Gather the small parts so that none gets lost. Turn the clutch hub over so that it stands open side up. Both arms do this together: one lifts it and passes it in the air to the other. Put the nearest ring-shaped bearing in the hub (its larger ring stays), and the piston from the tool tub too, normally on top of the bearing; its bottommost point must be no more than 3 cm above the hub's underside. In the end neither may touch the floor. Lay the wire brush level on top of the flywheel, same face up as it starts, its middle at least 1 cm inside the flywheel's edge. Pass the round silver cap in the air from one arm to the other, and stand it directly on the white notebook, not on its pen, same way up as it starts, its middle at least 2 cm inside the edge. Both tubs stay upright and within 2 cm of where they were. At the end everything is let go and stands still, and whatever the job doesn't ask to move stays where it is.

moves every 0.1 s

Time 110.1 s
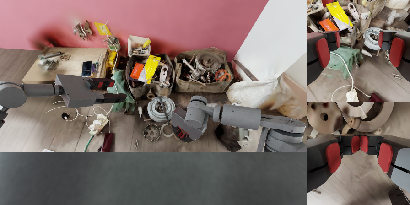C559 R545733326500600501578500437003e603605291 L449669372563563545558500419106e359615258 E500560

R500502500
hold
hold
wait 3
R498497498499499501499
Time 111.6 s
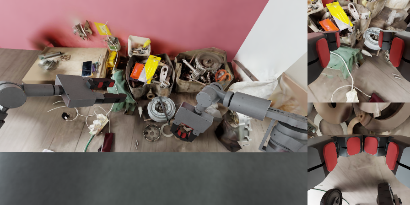C559 R541733326477596484588513454001e608603293 L449669372563563545558500419106e359615258 E500560

R493498501497496506499
R496499499499498503499
hold
hold
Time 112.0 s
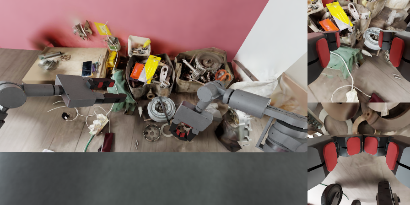C559 R539732326473595482589517457001e606602294 L449669372563563545558500419106e359615258 E500560

hold
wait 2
R501501502
R502504503
R501505502
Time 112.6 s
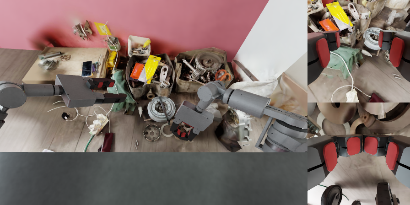C559 R540734327474595482588516456001e606602294 L449669372563563545558500419106e359615258 E500560

R499503501
R499502500
R499503500
hold
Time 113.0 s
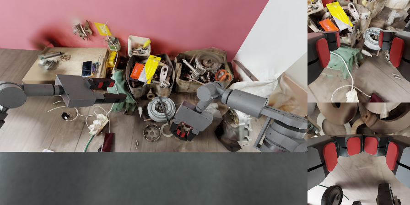C559 R539735327473595482588516456001e604602294 L449669372563563545558500419106e359615258 E500560

hold
R499501498
R499503496
R498504494
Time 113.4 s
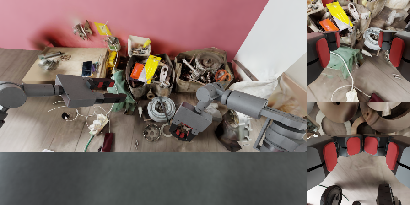C559 R538735326473595482588517456001e604603293 L449669372563563545558500419106e359615258 E500560

R497504492
R497501491
R496498488
R498498492
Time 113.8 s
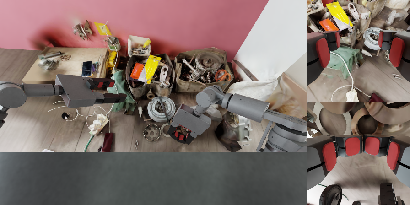C559 R536736322472595482588518456001e607605292 L449669372563563545558500419106e359615258 E500560

R499501494
R498502493
R497501493
R499499494
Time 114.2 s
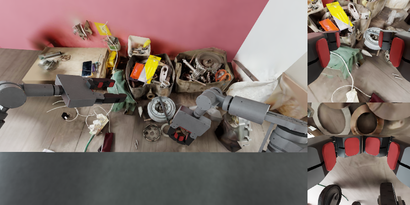C559 R536736320473595483588518456000e608605291 L449669372563563545558500419106e359615258 E500560

R499498495
R499500494
R498502494
R498501496
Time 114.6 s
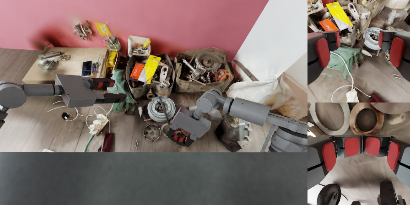C559 R535736318473595483588518457000e609606290 L449669372563563545558500419106e359615258 E500560

R498500495
R499499495
R499501496
R499503496
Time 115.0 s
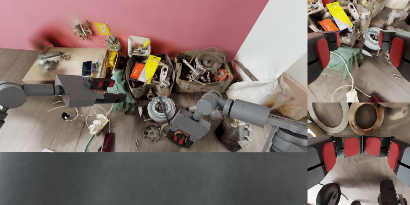C559 R534736316473595483588517456000e610607290 L449669372563563545558500419106e359615258 E500560

R499502497
R499500496
R499499496
R499499496
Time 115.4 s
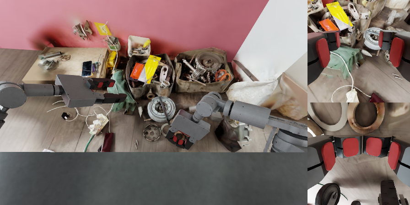C559 R534737315473595483588517456000e610607289 L449669372563563545558500419106e359615258 E500560

R499501497
R499503497
R499504496
R499504496
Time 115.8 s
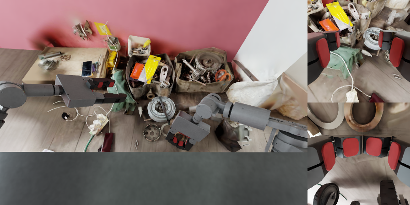C559 R534738313473595482588517456000e610608288 L449669372563563545558500419106e359615258 E500560

R500502499
R500502500
R500503500
R500503500
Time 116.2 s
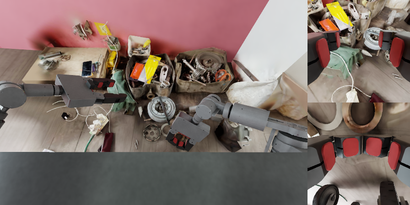C559 R534739313473595482588517456000e610608288 L449669372563563545558500419106e359615258 E500560

R500500500
R500500500
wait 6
R499489499
R499479498
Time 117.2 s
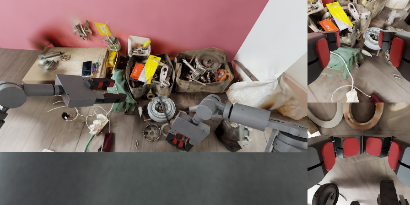C559 R533737312473595482588517457000e611608288 L449669372563563545558500419106e359615258 E500560

R503476500501501498514
R504474503502501497509
R509482508503502494532
R511489512505504492524
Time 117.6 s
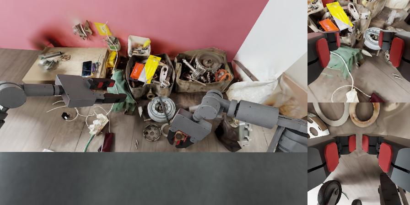C559 R535728314478597487588513454030e614605290 L449669372563563545558500419106e359615258 E500560

R513493515506505490540
R512495514506504490523
R512495515506504490535
R512495514505505490524
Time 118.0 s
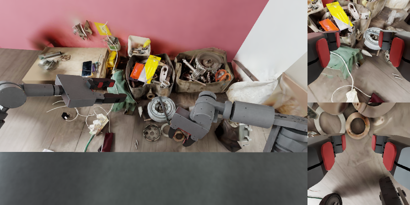C559 R541726320492600496586504448087e610604292 L449669372563563545558500419106e359615258 E500560

R511496512504504492524
R508496510504503493515
R504497506502501496500
R501499502
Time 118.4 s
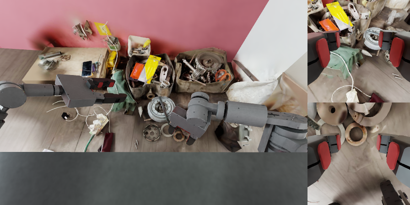C559 R543725323500600500584500446106e605603294 L449669372563563545558500419106e359615258 E500560

hold
hold
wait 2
R502506502
R504512504
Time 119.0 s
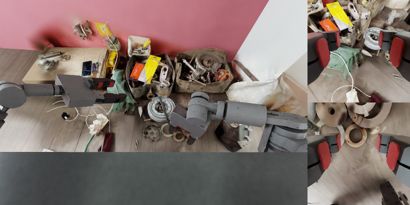C559 R544726324501600500584499446106e604603293 L449669372563563545558500419106e359615258 E500560

R503513504
R502513503
R500511501
R500510499
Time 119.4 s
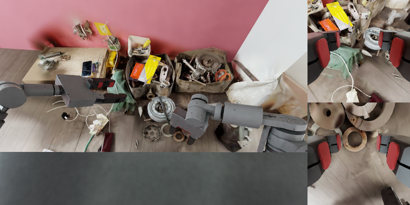C559 R545731325501600500584499446106e603604293 L449669372563563545558500419106e359615258 E500560

R502506497
R505503495
R505502493
R507503491
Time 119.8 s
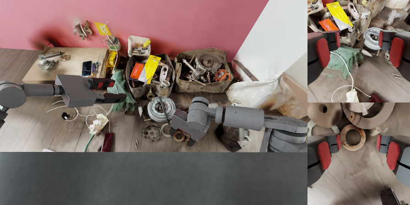C559 R546733323500600500584500446106e605605291 L449669372563563545558500419106e359615258 E500560

R504503494501501500484
R501503498501501500484
R500503500500500500476
R497501501500500500470
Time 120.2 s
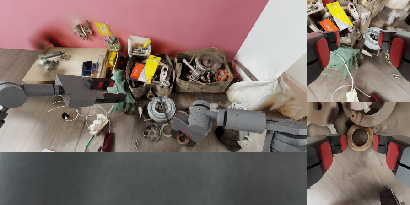C559 R547735321500600501584500445061e606607290 L449669372563563545558500419106e359615258 E500560

R497501501500500500460
R498501501500500500460
R499502500500500500460
R500502500500500500460
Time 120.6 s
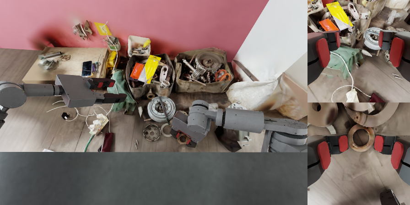C559 R547735322501600501583500445048e605607290 L449669372563563545558500419106e359615258 E500560

R500502500500500500460
R500502500500500500461
R500501500500500500462
R500500500500499500464
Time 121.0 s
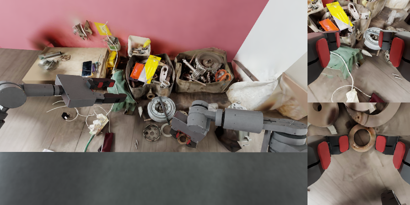C559 R546736322500600501583500445045e605607290 L449669372563563545558500419106e359615258 E500560

R500500500500499500464
R500500500500500500464
hold
R497498496
R494496491
